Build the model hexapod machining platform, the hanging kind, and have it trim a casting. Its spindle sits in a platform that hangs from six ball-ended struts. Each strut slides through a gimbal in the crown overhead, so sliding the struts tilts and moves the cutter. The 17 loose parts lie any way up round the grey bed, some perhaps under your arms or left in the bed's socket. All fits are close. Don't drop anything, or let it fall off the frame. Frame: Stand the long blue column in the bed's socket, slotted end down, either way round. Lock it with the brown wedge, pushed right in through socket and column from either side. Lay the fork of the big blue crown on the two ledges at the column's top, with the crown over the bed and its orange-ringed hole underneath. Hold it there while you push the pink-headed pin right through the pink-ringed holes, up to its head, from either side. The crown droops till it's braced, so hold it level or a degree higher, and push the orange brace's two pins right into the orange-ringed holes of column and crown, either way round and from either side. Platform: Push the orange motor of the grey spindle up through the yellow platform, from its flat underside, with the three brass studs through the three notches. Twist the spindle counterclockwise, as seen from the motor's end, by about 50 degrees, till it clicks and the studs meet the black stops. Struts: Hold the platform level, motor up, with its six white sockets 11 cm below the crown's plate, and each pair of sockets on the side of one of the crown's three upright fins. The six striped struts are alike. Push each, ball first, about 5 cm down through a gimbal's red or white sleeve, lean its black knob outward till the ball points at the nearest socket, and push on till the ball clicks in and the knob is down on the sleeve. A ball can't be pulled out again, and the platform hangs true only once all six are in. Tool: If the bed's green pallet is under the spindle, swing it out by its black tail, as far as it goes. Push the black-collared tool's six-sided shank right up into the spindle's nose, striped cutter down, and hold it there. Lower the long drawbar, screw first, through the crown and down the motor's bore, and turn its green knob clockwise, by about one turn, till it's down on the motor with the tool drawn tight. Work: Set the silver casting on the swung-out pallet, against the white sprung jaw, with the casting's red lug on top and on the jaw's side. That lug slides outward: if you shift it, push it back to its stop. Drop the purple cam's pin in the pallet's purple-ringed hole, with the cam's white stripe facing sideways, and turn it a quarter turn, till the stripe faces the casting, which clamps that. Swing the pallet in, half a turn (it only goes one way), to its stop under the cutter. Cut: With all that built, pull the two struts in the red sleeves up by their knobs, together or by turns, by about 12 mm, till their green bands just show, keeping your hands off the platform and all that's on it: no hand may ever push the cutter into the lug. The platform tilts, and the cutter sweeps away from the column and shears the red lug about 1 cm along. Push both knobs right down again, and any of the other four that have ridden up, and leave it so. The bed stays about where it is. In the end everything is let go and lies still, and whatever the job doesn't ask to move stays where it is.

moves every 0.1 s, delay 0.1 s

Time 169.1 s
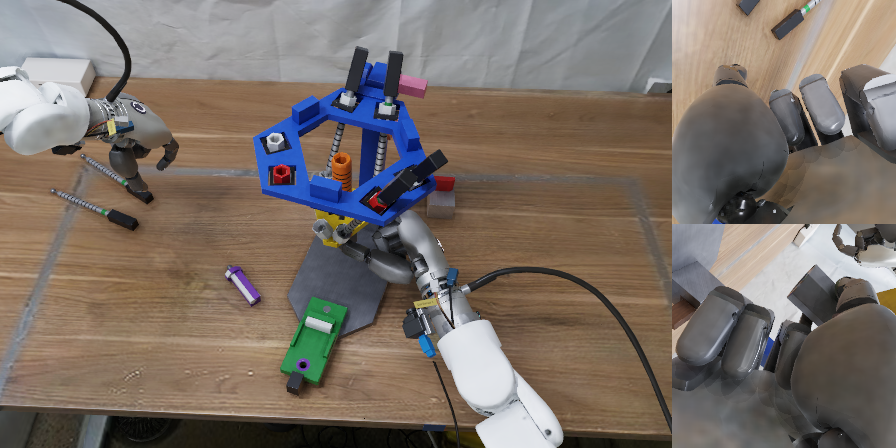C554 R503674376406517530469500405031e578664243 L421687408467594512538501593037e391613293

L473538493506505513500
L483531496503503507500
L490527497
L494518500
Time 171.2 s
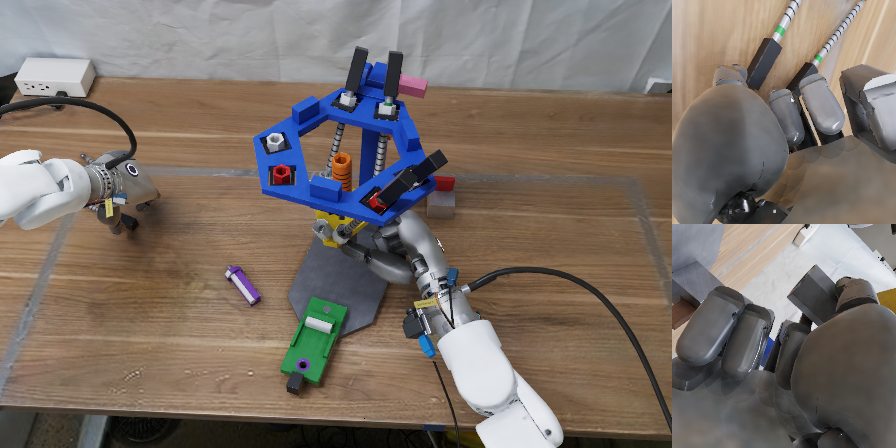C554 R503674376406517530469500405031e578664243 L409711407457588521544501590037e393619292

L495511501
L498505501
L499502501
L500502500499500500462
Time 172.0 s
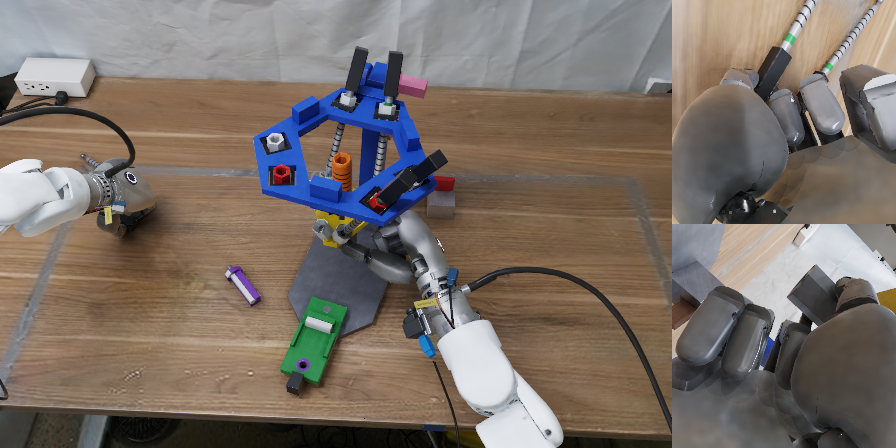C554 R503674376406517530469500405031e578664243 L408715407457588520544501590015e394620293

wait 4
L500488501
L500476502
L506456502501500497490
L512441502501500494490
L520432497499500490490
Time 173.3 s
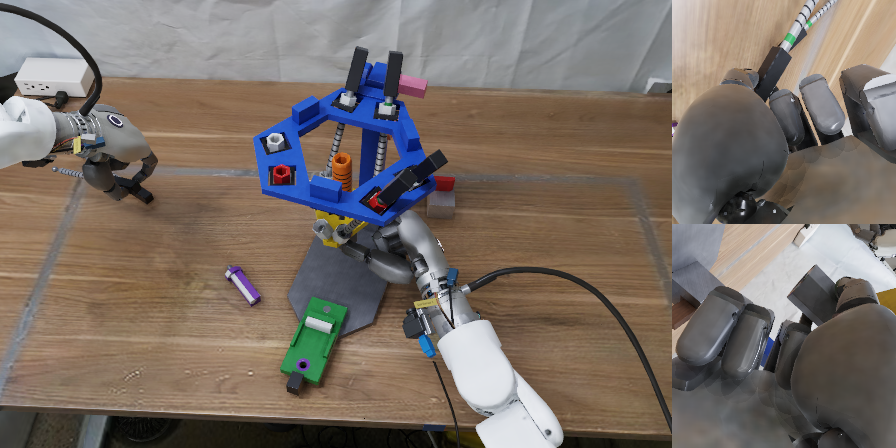C554 R503674376406517530469500405031e578664243 L420680400477597510542501591015e386608288

L526427490496499486490
L527429489496499486490
L528430489496499485490
L529432487496499484490
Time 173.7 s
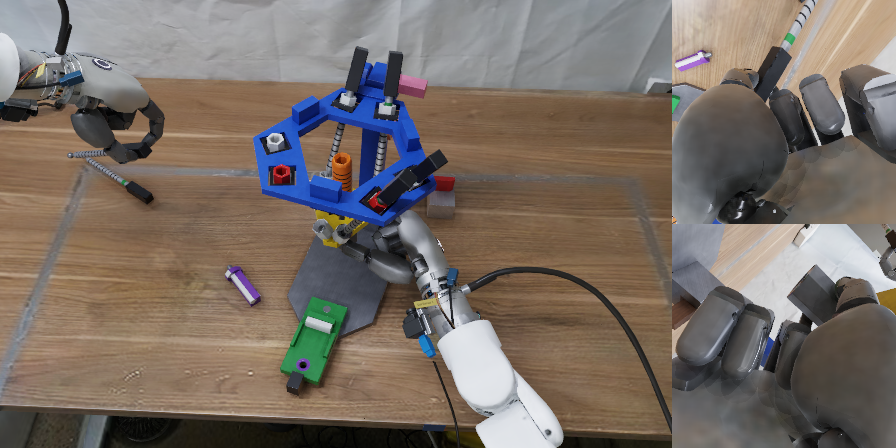C554 R503674376406517530469500405031e578664243 L432653394499600500541500591015e384602287

L529433487496498484490
L530434485495498483490e499496498
L532435484495499483490e499498499
L537438482494499481490
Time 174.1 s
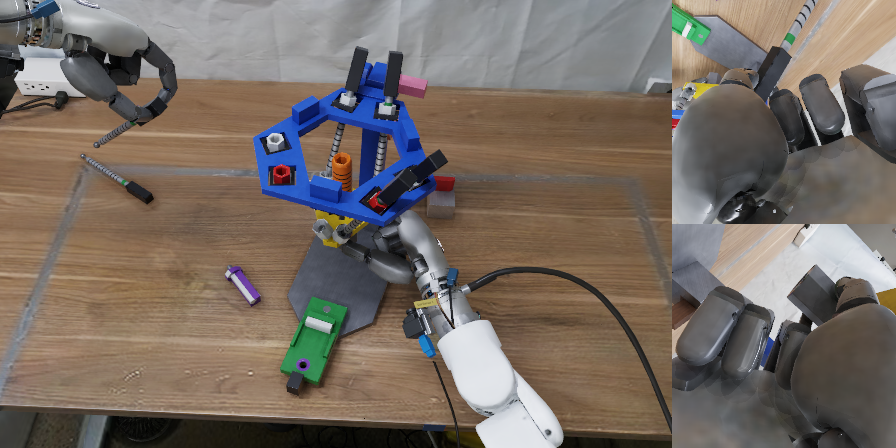C554 R503674376406517530469500405031e578664243 L445627387524597491538499592015e383598286

L539441480493498480490
L539444479493498479490
L540445478493498478490
L543450475492498477490
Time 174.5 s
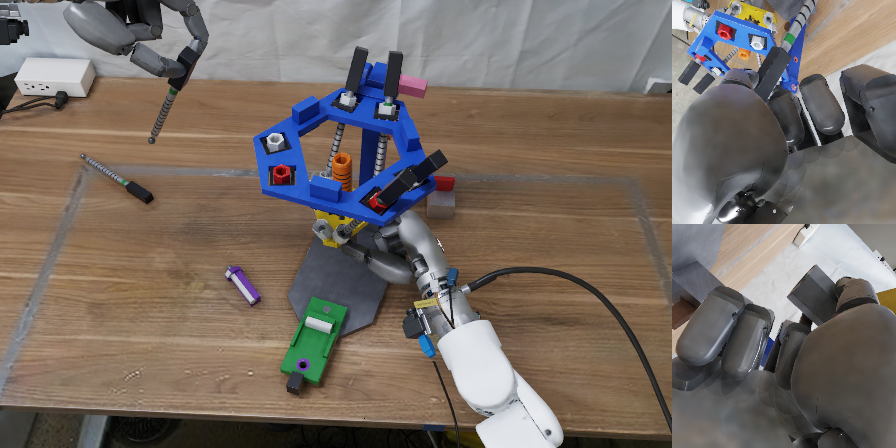C554 R503674376406517530469500405031e578664243 L461604378552583481536499593015e382597284

L546454473491498477490e497508489
L540465476492499480490e499512491
L535472479494500482490
L523487486496499488490
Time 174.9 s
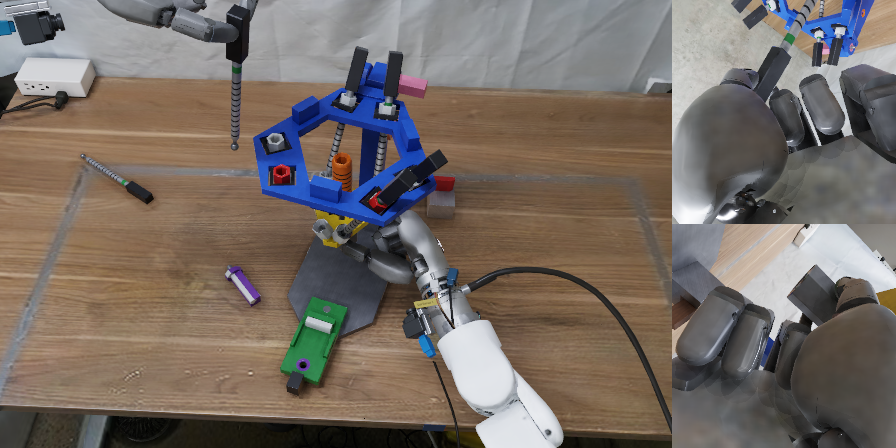C554 R503674376406517530469500405031e578664243 L478586368576559473533500594015e381599280

L516499490497499493490
L507506495498500497490e501513497
L503507497e503516500
L500503499
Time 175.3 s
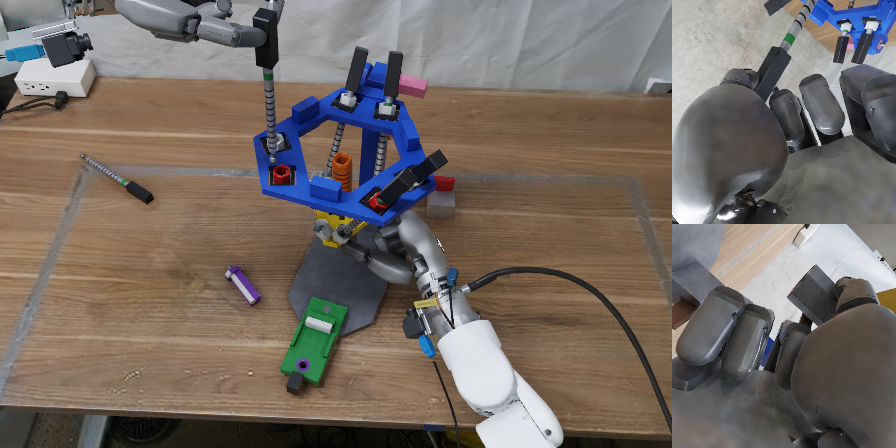C554 R503674376406517530469500405031e578664243 L483586365581551471533501594015e380602278

hold
hold
Le501506500
Le501506501
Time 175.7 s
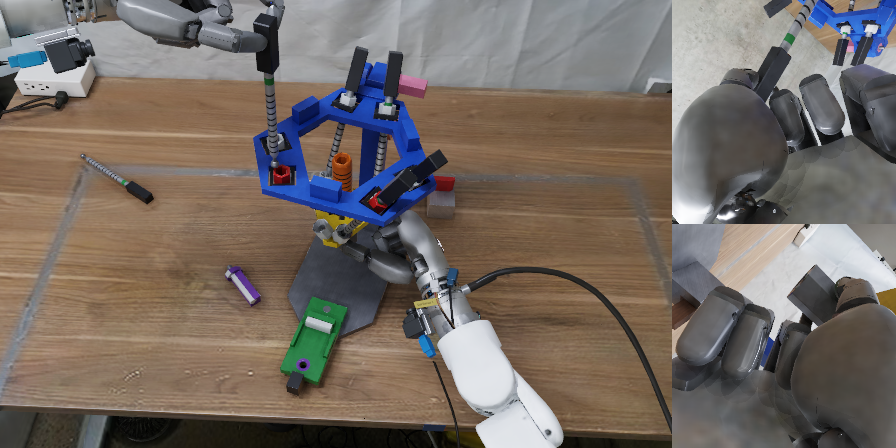C554 R503674376406517530469500405031e578664243 L483587365581551471533501594015e381604278

hold
hold
hold
L501502501
L502505502500501499490
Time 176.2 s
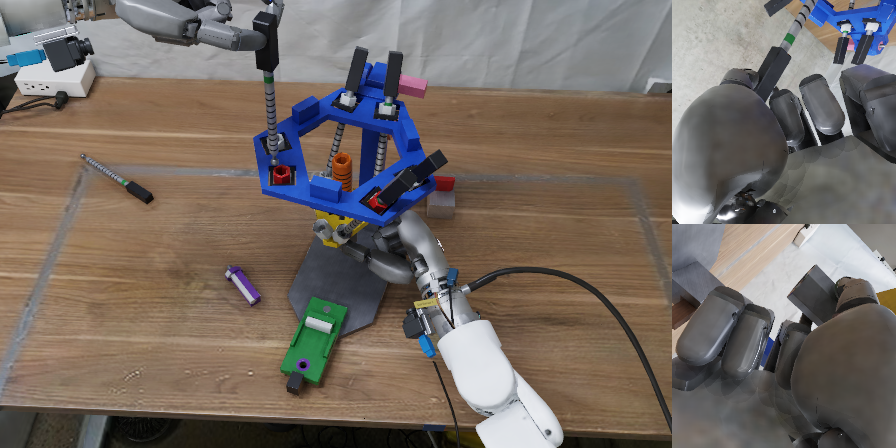C554 R503674376406517530469500405031e578664243 L483586365581551471533500594015e381605279

L502507502500502499490
L501507502
L500505502499501499490e505512506
L500504502e505513506
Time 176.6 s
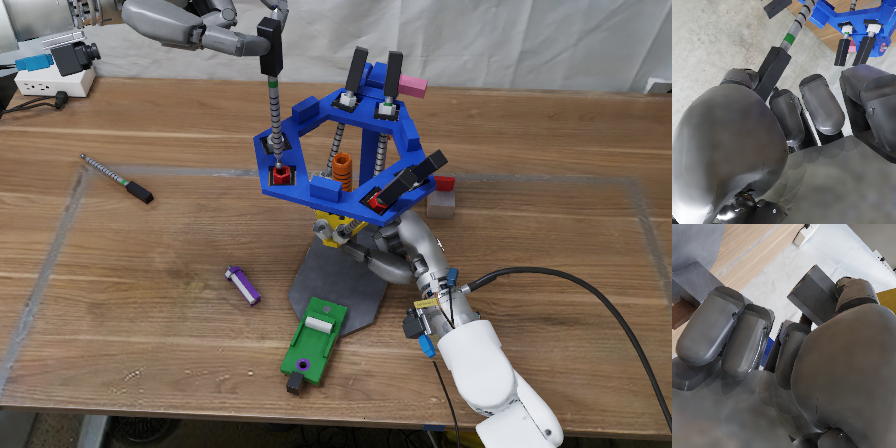C554 R503674376406517530469500405031e578664243 L484588365581551470535500594015e382607280

L499502502
L499501502500501500490
L499503501
L500505502
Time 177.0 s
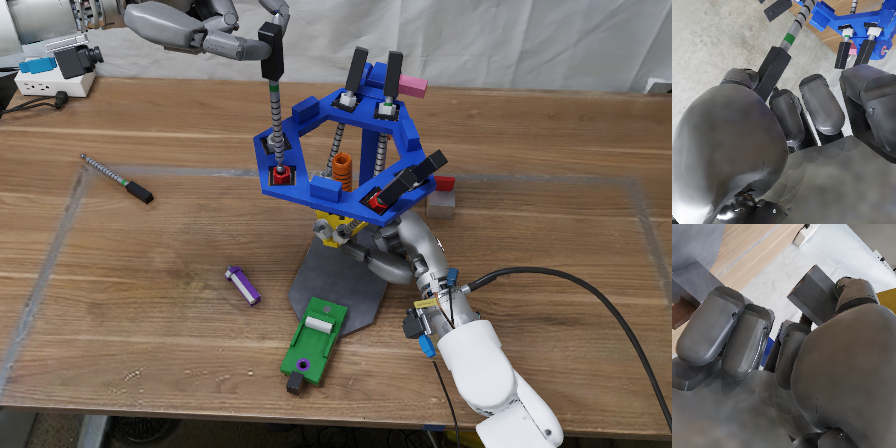C554 R503674376406517530469500405031e578664243 L484589365581550468536500593015e383610281

L500507501
L499509501
L499509501
L499509502
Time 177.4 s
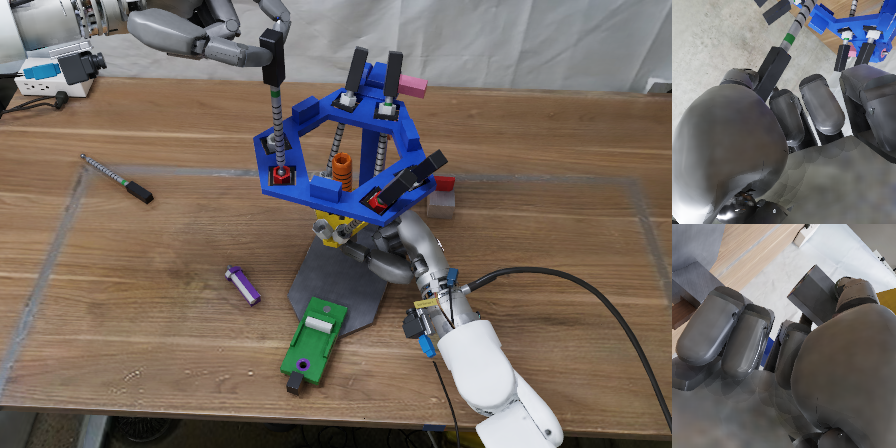C554 R503674376406517530469500405031e578664243 L484591365581550468537500593015e384611281

L499508502
L499507501
L499506501
L499505501
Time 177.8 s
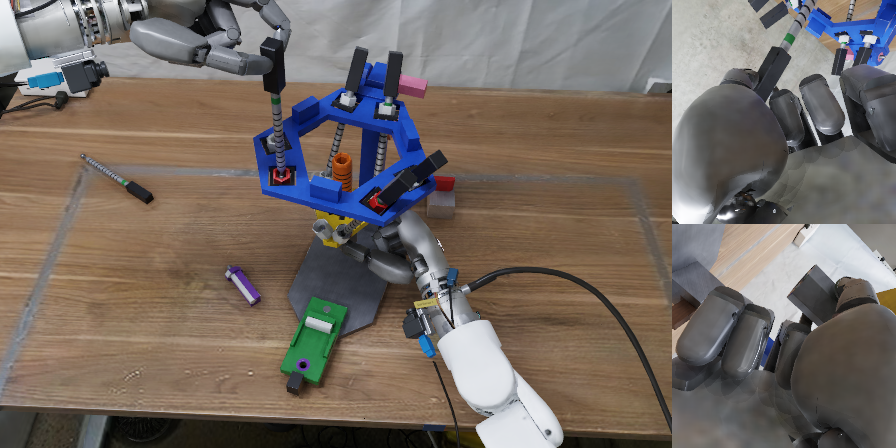C554 R503674376406517530469500405031e578664243 L484594365581550468537500593015e384612280

L499503501
L499502501
L499502501
L499502501
hold
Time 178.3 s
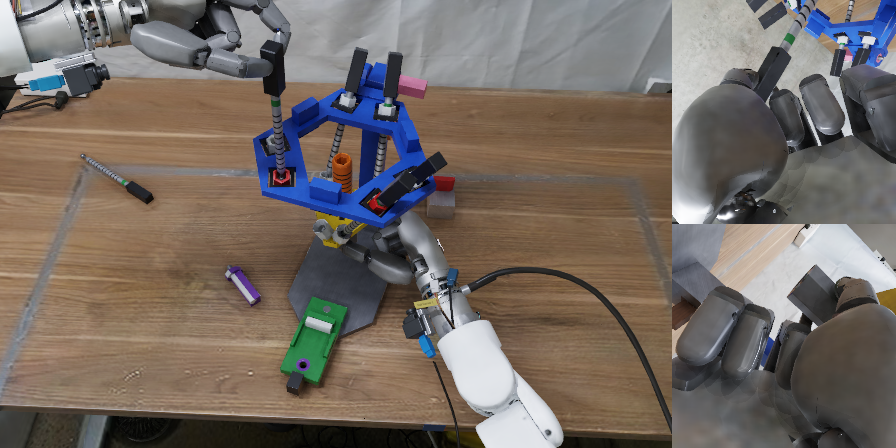C554 R503674376406517530469500405031e578664243 L484594365581550468537500593015e384612280

hold
hold
L500508501
L500516500
L499521500500499499490
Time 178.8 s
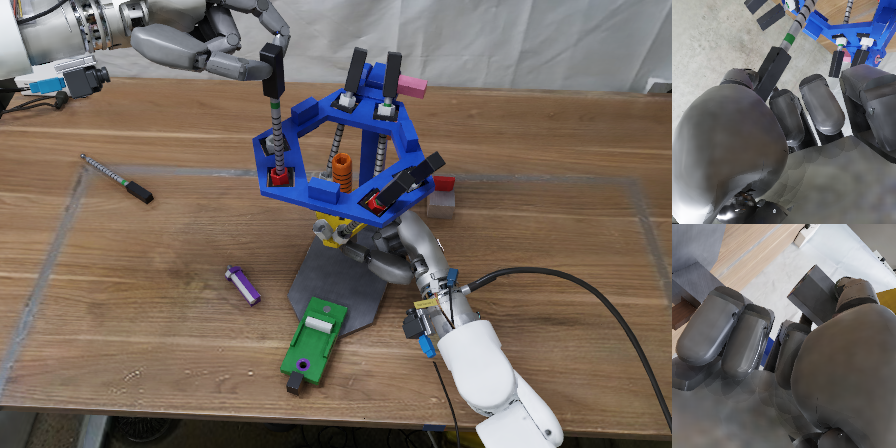C554 R503674376406517530469500405031e578664243 L484597366580550468537500593015e384613279

L498521500499499497490
L493519500499500494490
L489518500500500490490
L487517501500500488490
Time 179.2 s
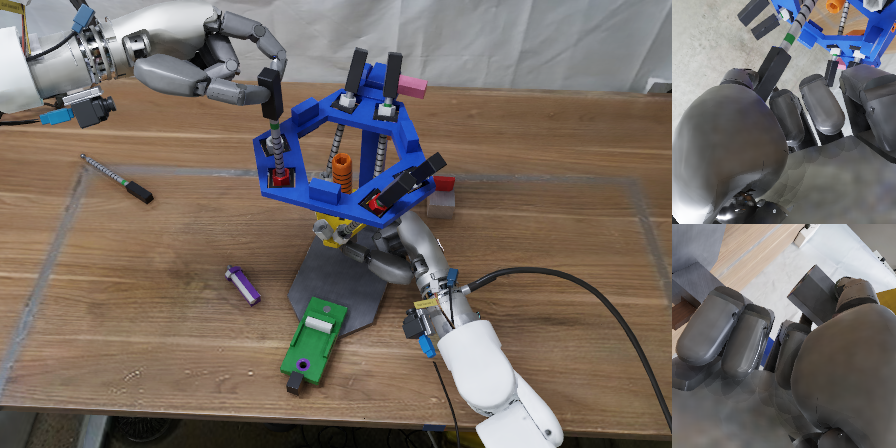C554 R503674376406517530469500405031e578664243 L482603365584544469537496593015e384618276

L487518501499499488490
L488518501499499488490
L489518501499500487490
L491519501499500487490
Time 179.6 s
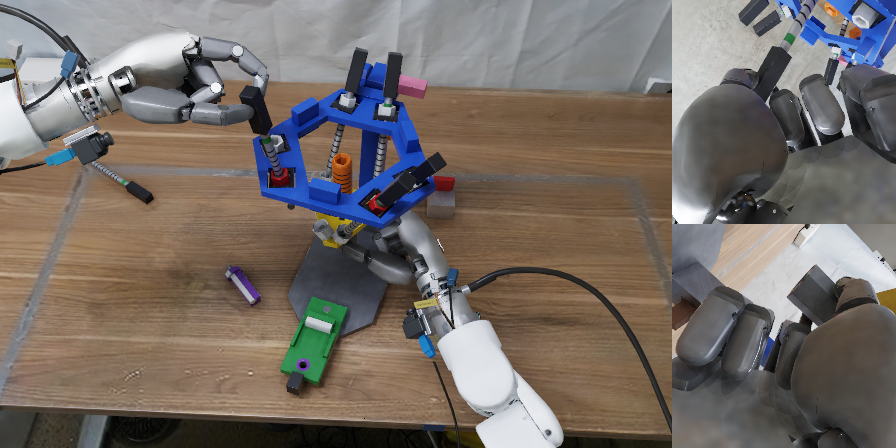C554 R503674376406517530469500405031e578664243 L478608365590531469536491593015e386625272

L492520501499499488490
L494520501499499488490
L496520501499500489490
L500517501499500493490
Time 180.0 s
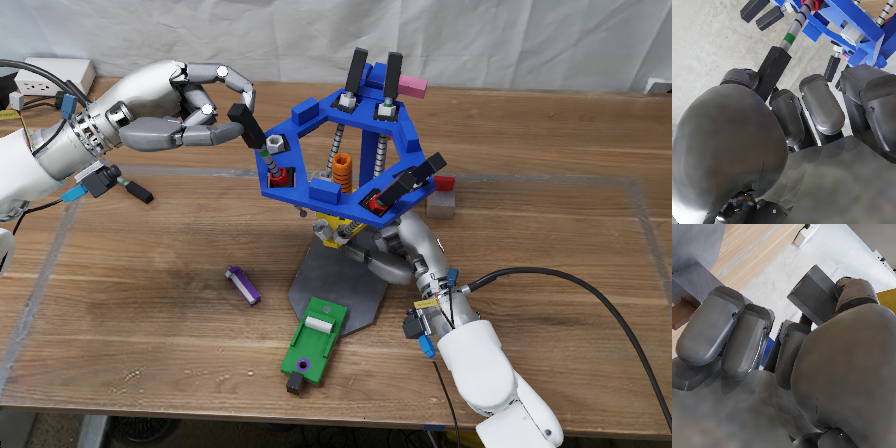C554 R503674376406517530469500405031e578664243 L475614365594515469533485593015e391634271

L502513501499500497490
L502507500
L501505500
L501502500
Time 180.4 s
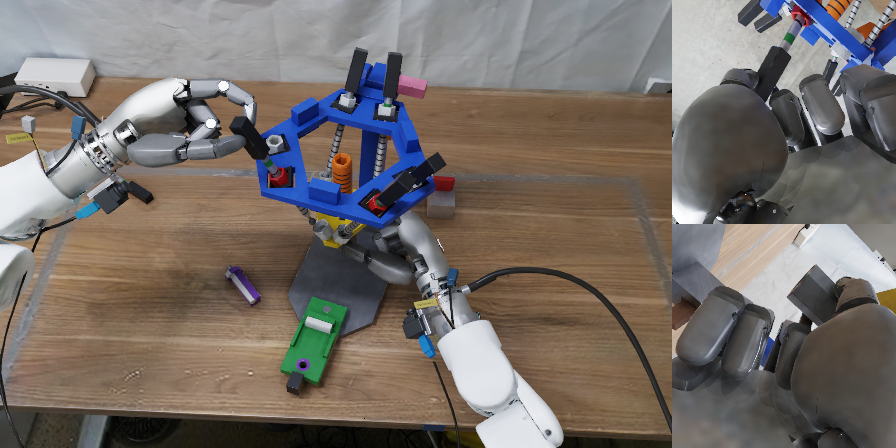C554 R503674376406517530469500405031e578664243 L475618366595510469532484593015e395638271

L501502500
L501502500
L501502500
hold
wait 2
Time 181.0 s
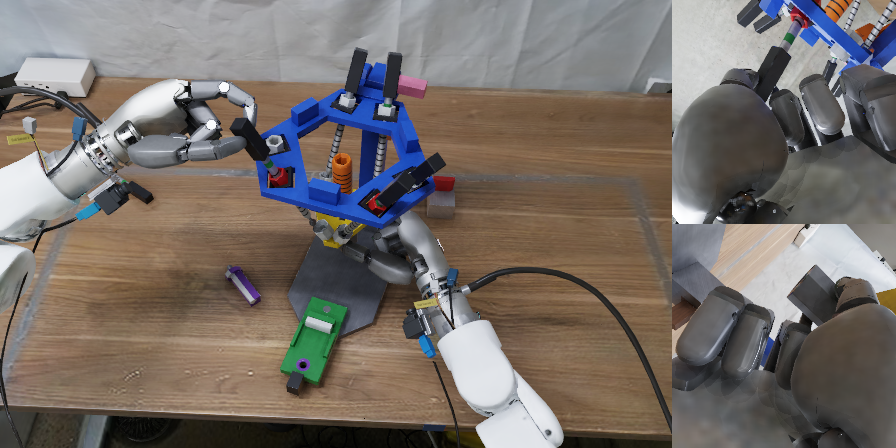C554 R503674376406517530469500405031e578664243 L475619366594510469532484593015e395639272

hold
L500503500501503498490
L499505500503506497490
L500507500503506497490
L501506501503504498490
L502506501
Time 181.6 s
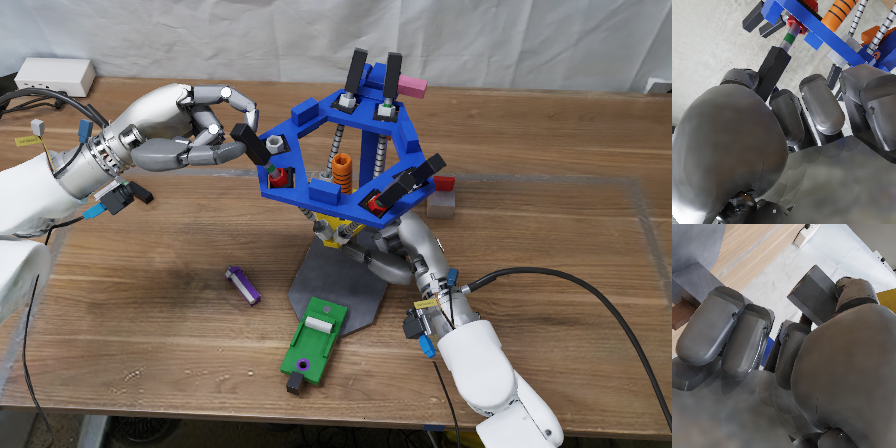C554 R503674376406517530469500405031e578664243 L475621365592508463538479590015e400641276

L502505501
L502505500
L503506500
L503506500
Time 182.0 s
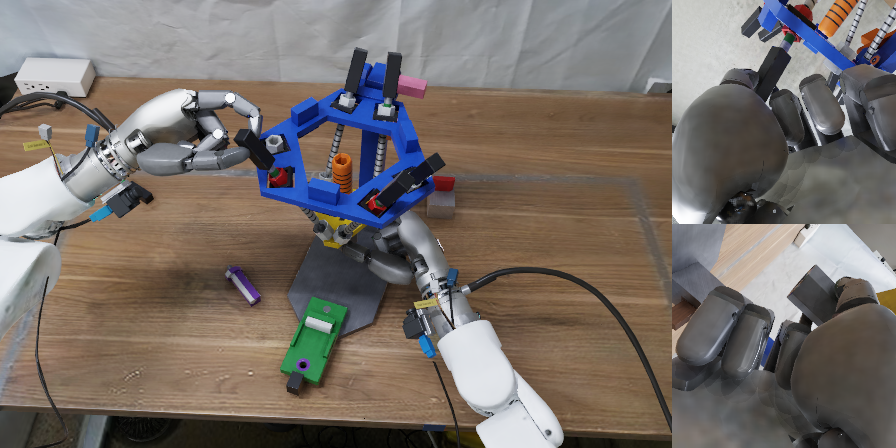C554 R503674376406517530469500405031e578664243 L476623366592508462539479590015e401642278

L503506500
L503506500
L504507500
L504508500
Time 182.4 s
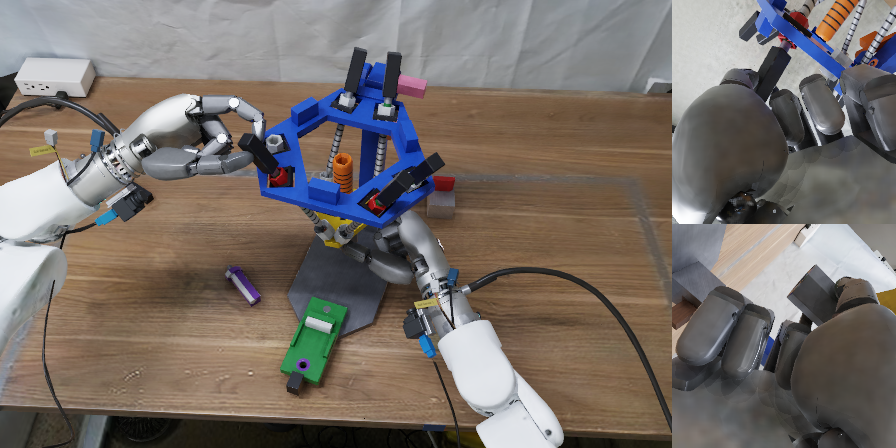C554 R504675376406517531469500405031e578664243 L476625366592508462538478590015e403643278

L505509500
R498499499 L505510499
R498499499 L500500500500500500490
R498499499
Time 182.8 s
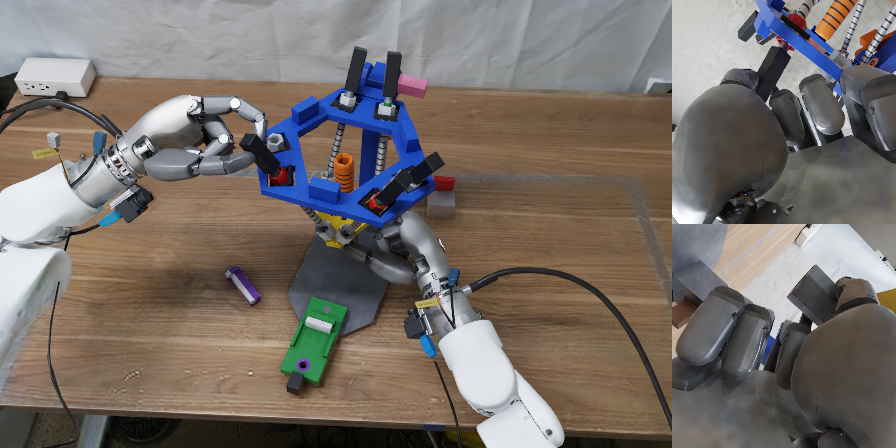C554 R504675376406517531469500405031e578664243 L477625366593507463538477590015e403644278

R498499499
R498499499
L501501500500500500517
L501501500500500500517
L501501500500500500514
R502502501
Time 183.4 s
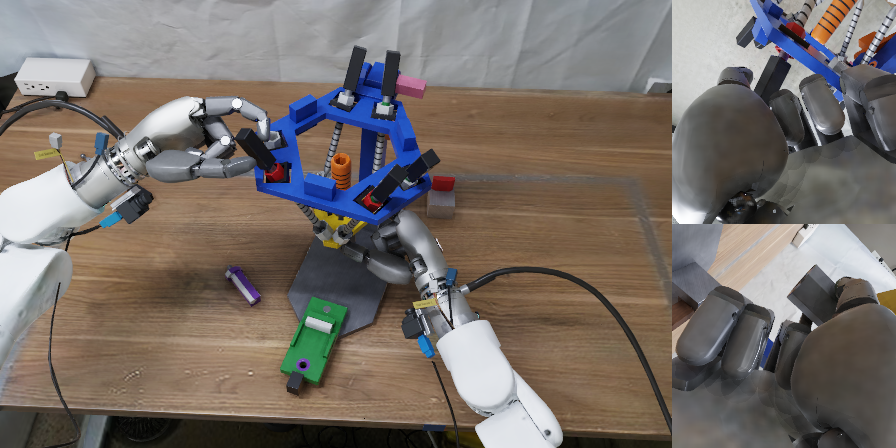C554 R502674375406516530470500405031e578664243 L477626366592507463538477590026e404644278

R503503502
R503503502
R503503502
R503501501 L489495504
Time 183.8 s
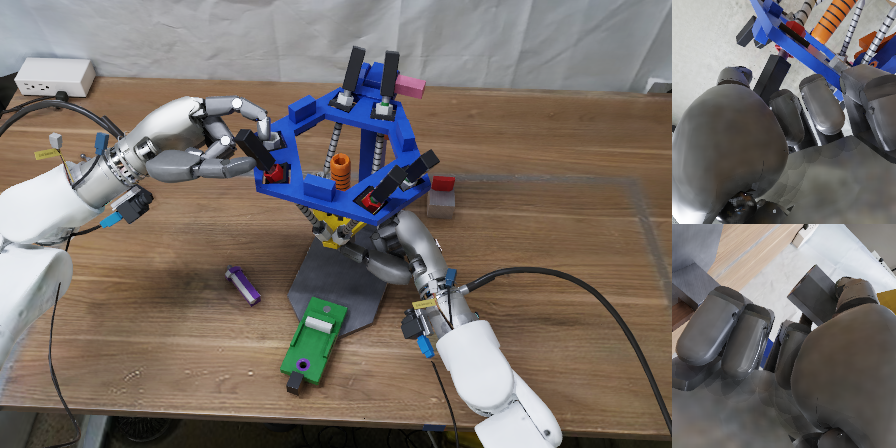C554 R503674376406517530470500405031e578664243 L477625366592507463538477590026e403643279

R502501501 L480490508
L472498517505499509500
L468507522509498518500
L468513527511497522511
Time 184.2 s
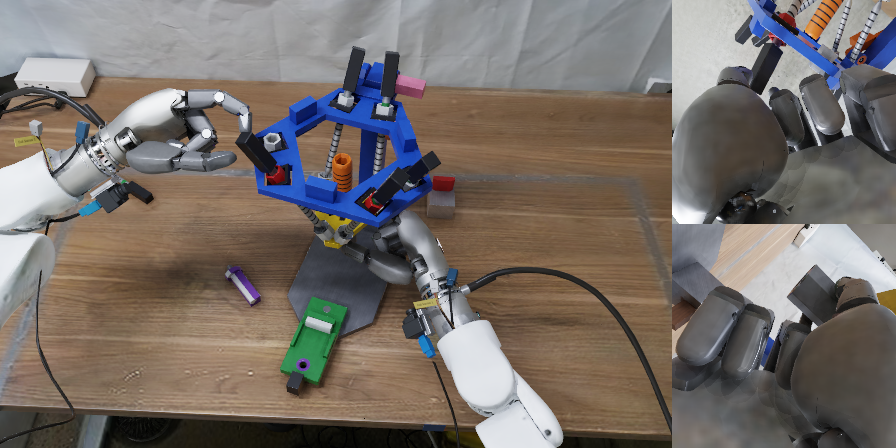C554 R503674376406517530469500405031e578664243 L468627370591520463541478588026e403639284

L471516527513497524511
L474519527513498525506
L475519527513498524500
L475520527513497524500
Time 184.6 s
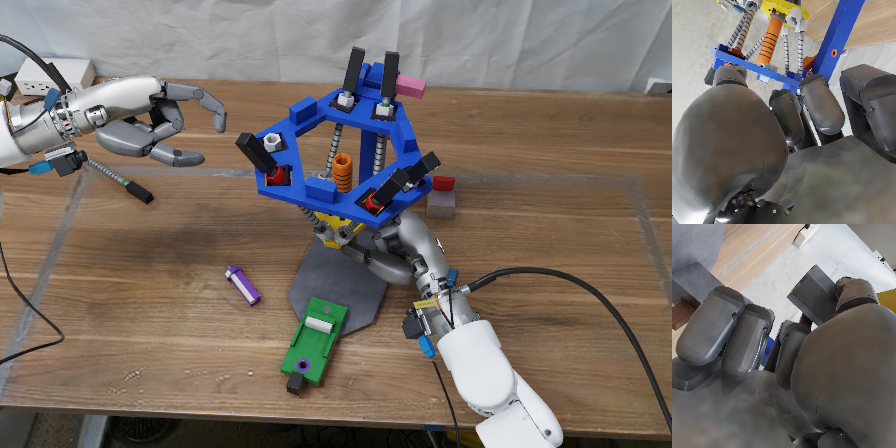C554 R503674376406517530469500405031e578664243 L459636379580552471546477586036e403630294

L475522526512497524500e500466525
L476522525512498524500e500466523
L475526524512499526500
L478523523512499523500
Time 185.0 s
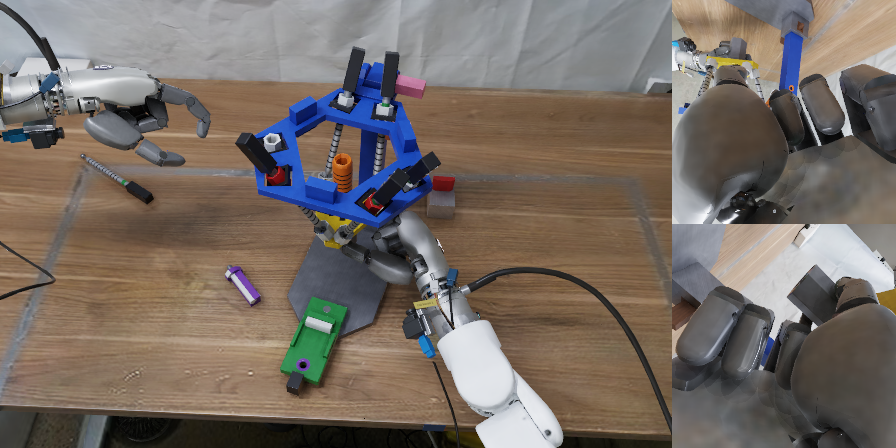C554 R503674376406517530469500405031e578664243 L449648388557581484552480583036e403619303

L480518523512498521500
L480518521511498520500
L481517521511499519500
L481523521512499520500
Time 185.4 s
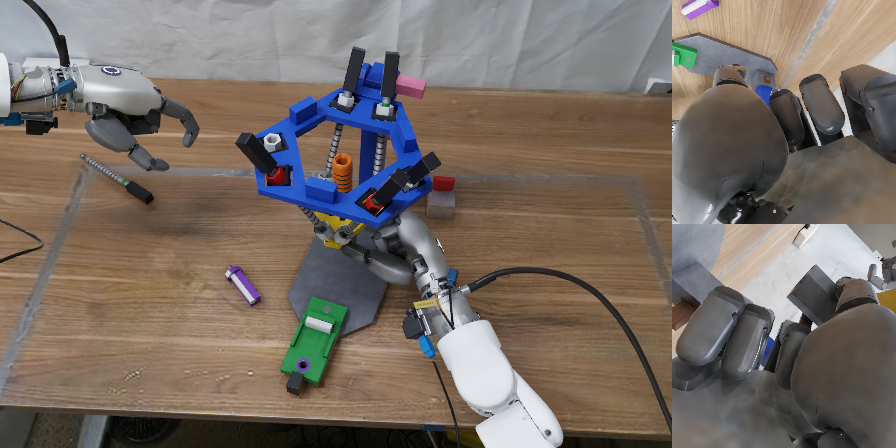C554 R503674376406517530469500405031e578664243 L441660397527596499556485582036e402614305

L481526522513499522500
L481529521513499523500
L483531521512499523500e490510484
L482534520512499524500e492511484
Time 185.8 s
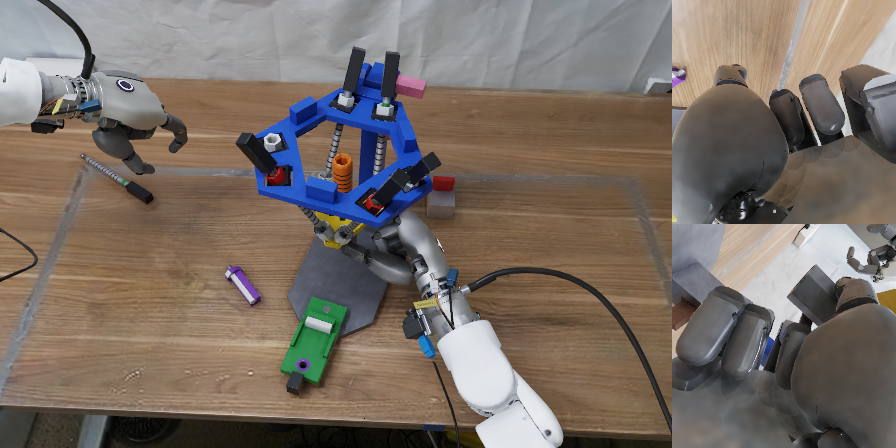C554 R503674376406517530469500405031e578664243 L431672407495598517558489581036e400618301

L481540518511500526500
L485543517511500524500
L485542518511500524500
L488540515509500520500
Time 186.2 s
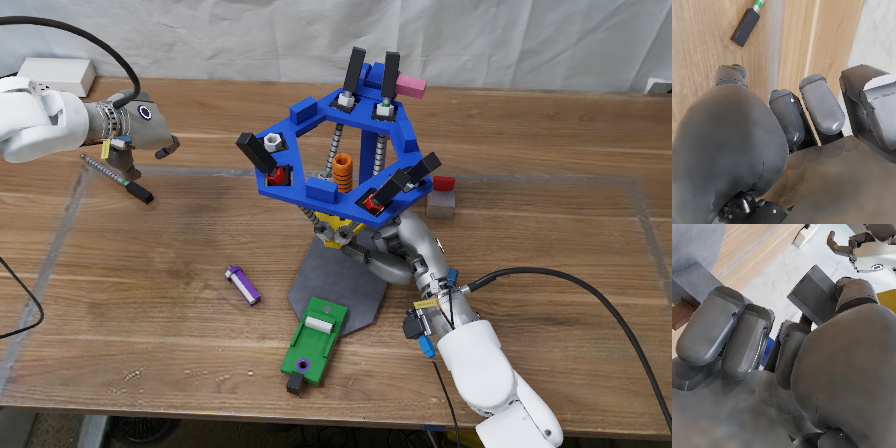C554 R503674376406517530469500405031e578664243 L421686416460585533558496581036e399623296

L492538512506501515500
L493531508503501509500
L492526506501500504500
L493516504
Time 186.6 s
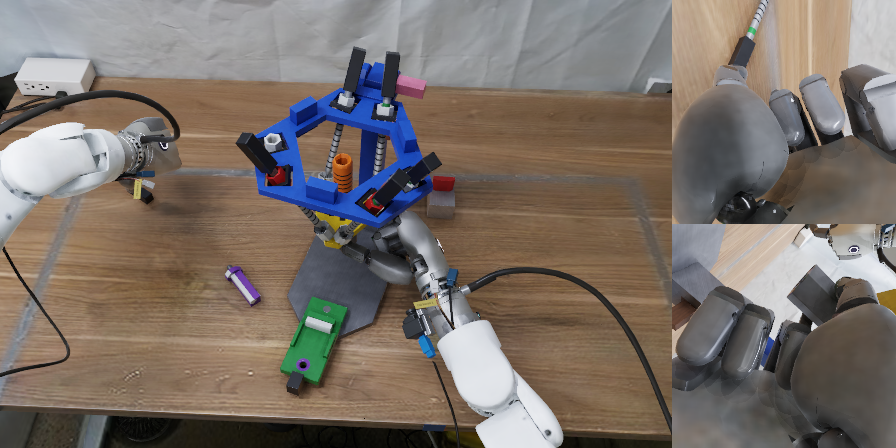C554 R503674376406517530469500405031e578664243 L417700421445573540559500581036e402628296

L494509503
L497503503
L498501502
hold
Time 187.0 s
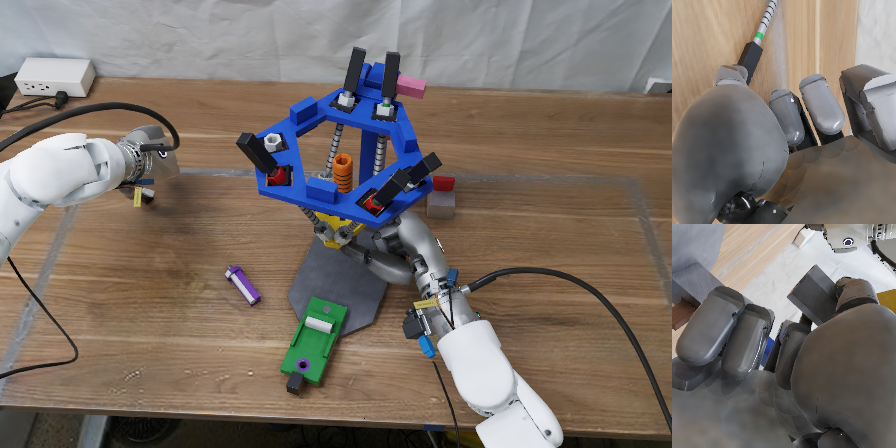C554 R503674376406517530469500405031e578664243 L415704422445573540559500581036e404629297

L500499502
L500498502
L500498501
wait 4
L494510502
L489520504
L487526503498500501500
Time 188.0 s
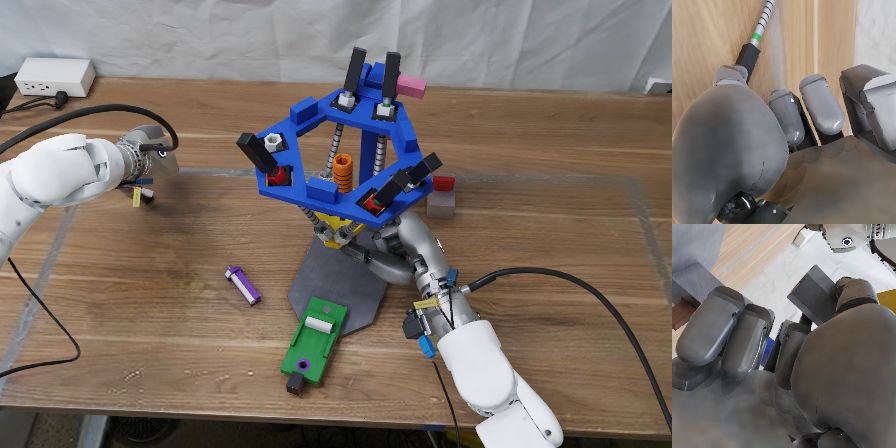C554 R503674376406517530469500405031e578664243 L414705424445573541559499581036e405629298

L489525504
L493516505
L494510503
L497505501
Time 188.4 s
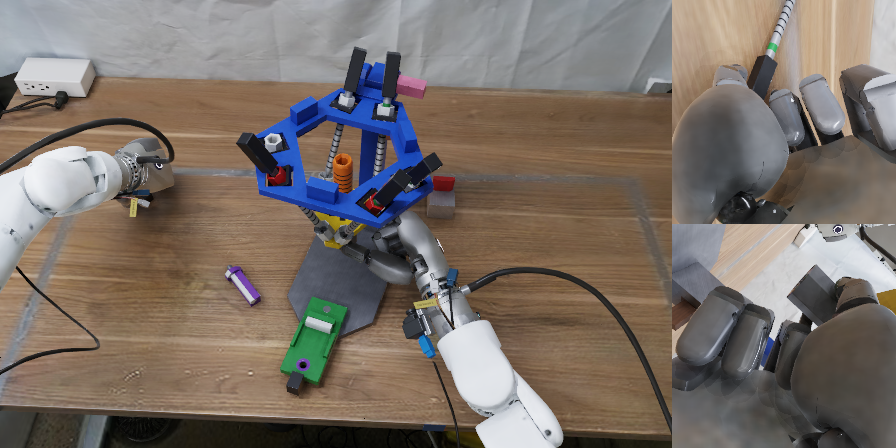C554 R503674376406517530469500405031e578664243 L410713425444573540559501581036e409629302

L499502500
L500502500500500500462
L500502500500500500462
L500501499500500500488
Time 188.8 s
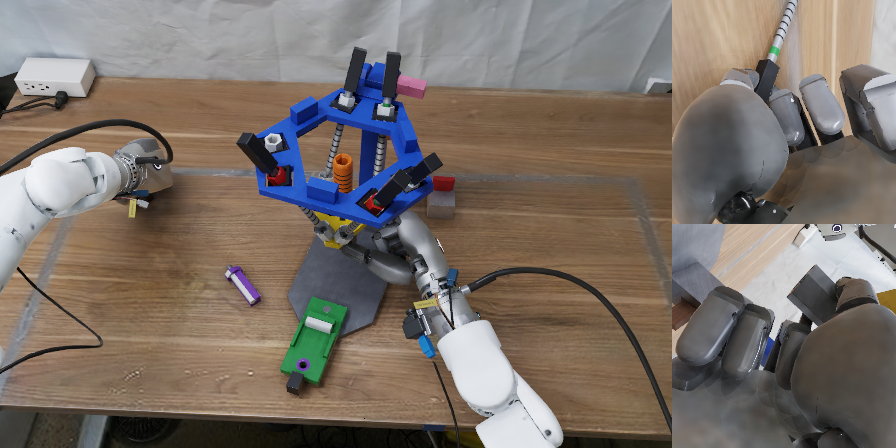C554 R503674376406517530469500405031e578664243 L409714425444573540559501581014e410628302

L500501499500500500489
L500501500500500500489
hold
hold
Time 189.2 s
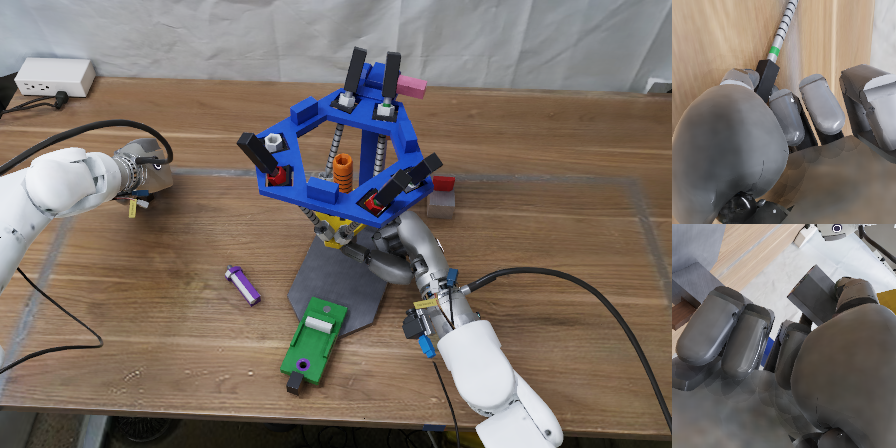C554 R503674376406517530469500405031e578664243 L409714426444573540559501581014e409628302

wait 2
L500489500
L501477501
L507457501500499496490
L513443499500499493490
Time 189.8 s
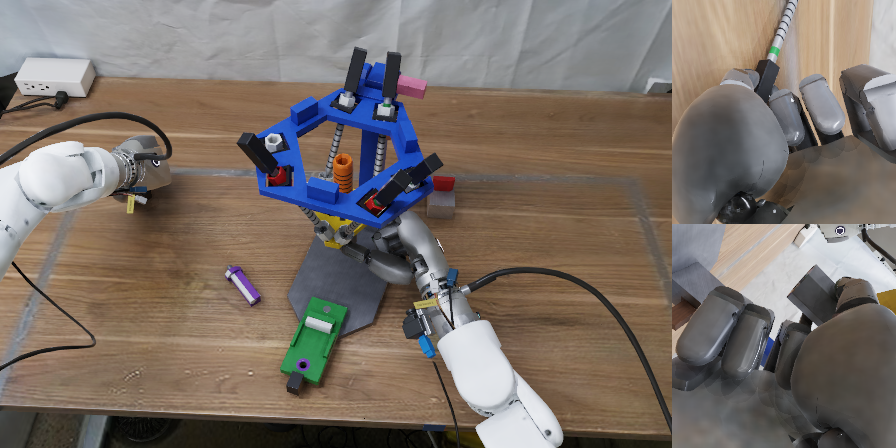C554 R503674376406517530469500405031e578664243 L410708424445575538558502581014e406627301

L519433495499498490490
L523429490497497487490
L525427488496498486490
L523427489496497486490
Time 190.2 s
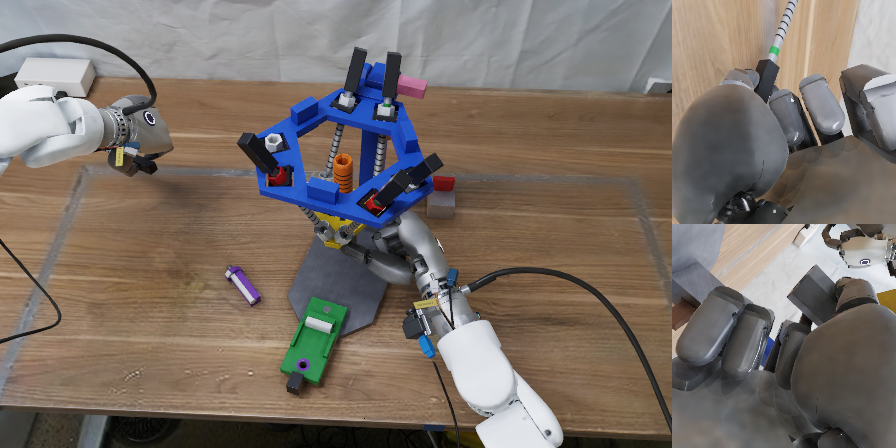C554 R503674376406517530469500405031e578664243 L420684418458586530555498583014e401622299

L523426490496497486490
L523426489496497486490
L525428488496496485490
L527430486496496484490
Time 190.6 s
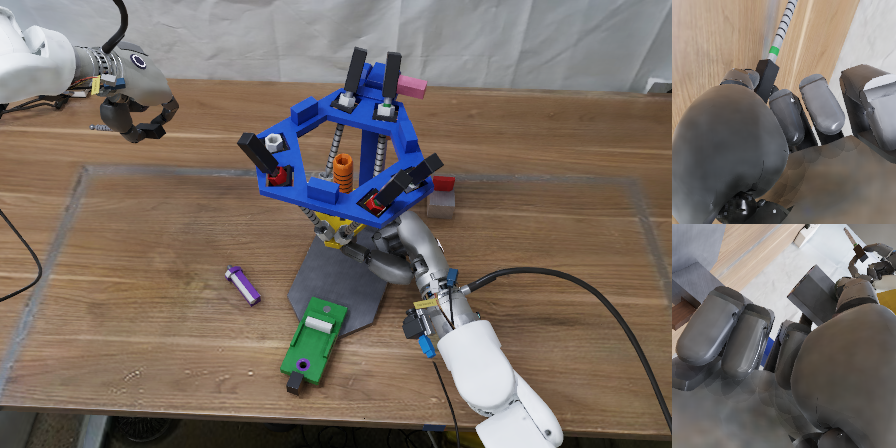C554 R503674376406517530469500405031e578664243 L429661412474594520551496586014e399617300

L528432485495496483490e495486502
L528432485495496483490e493483502
L527434483494495484490
L531437481494495483490
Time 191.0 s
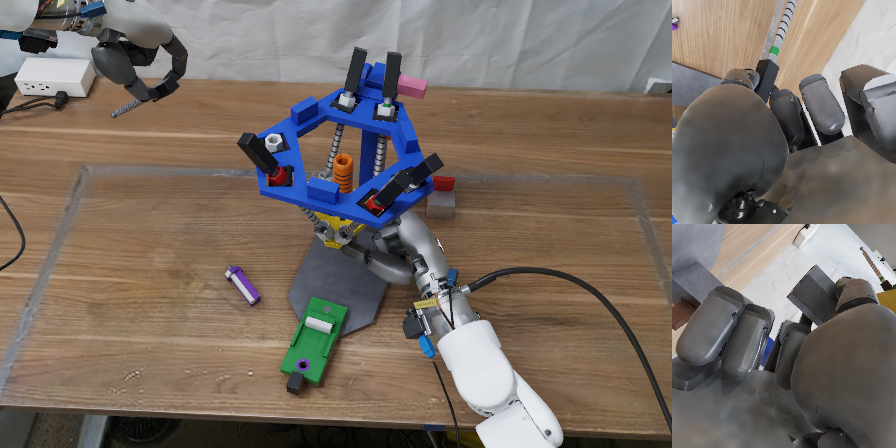C554 R503674376406517530469500405031e578664243 L443632403500600508543493590014e397612301

L535438479494495481490
L537439477493496480490e489485494
L539442475492496479490e486483491
L536447476491494480490
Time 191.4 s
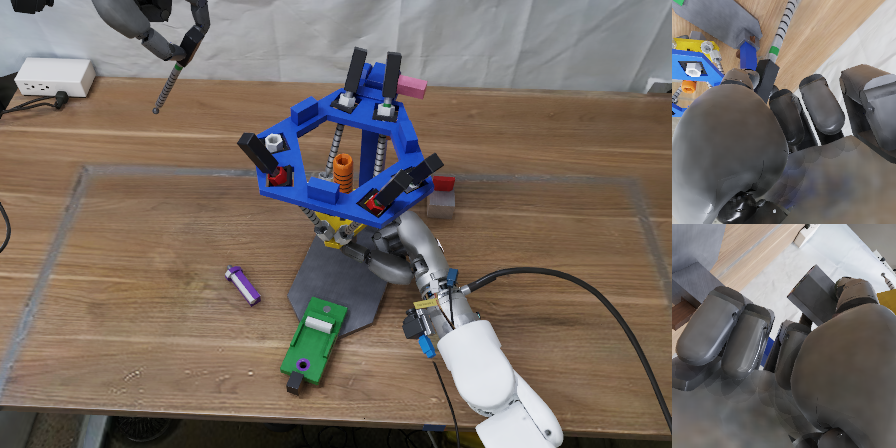C554 R503674376406517530469500405031e578664243 L458608394529596496535493594014e396610301

L543452472491495478490
L545453471491495476490
L539464474492496479490e492503488
L531472478494496483490e492502488
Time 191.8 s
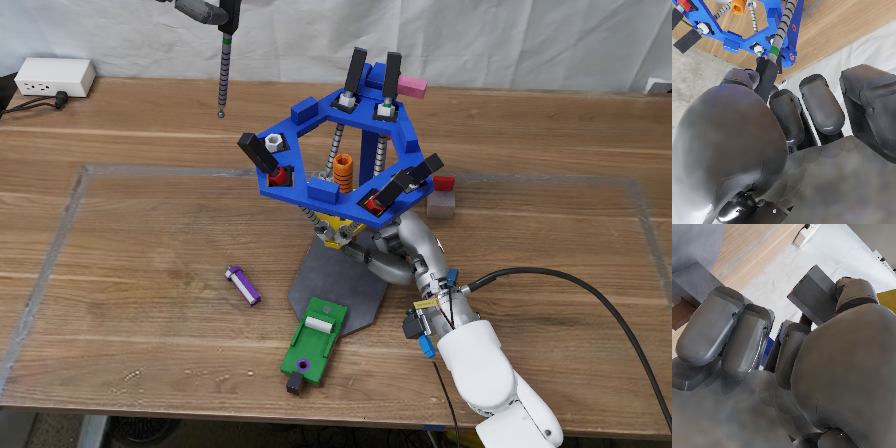C554 R503674376406517530469500405031e578664243 L473592384556582487527497596014e394610298

L519489486496496490490
L516499487497499492490
L507504493498500496490
L502507497
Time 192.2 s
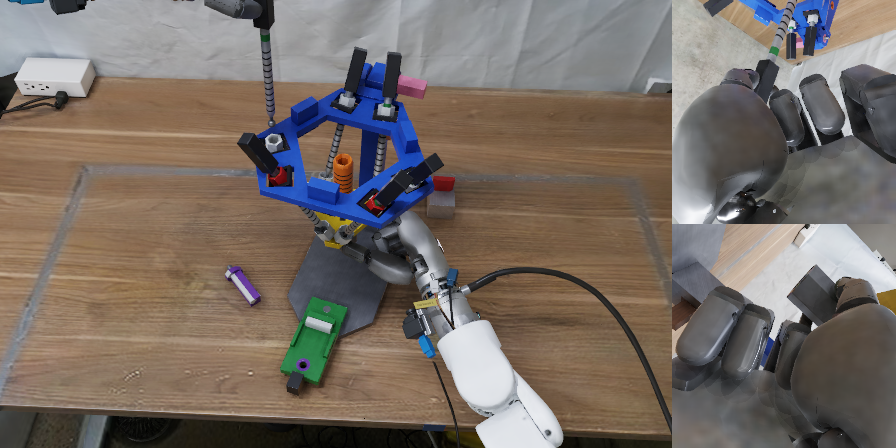C554 R503674376406517530469500405031e578664243 L481588379568572484523499597014e392612295

L500503499
L500501499
hold
L499498500
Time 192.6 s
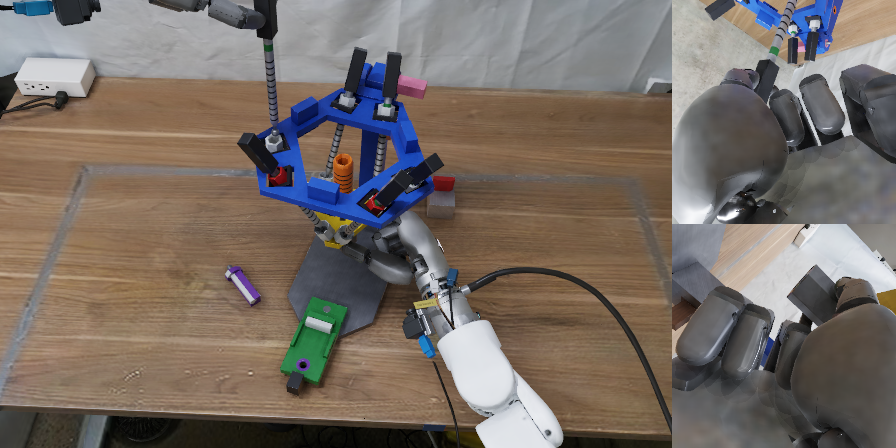C554 R503674376406517530469500405031e578664243 L481590378568571483524500597014e392614294

L499497500
L500497500
L500498500
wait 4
L499503500501499500490
L498506500502499500490
L498508500
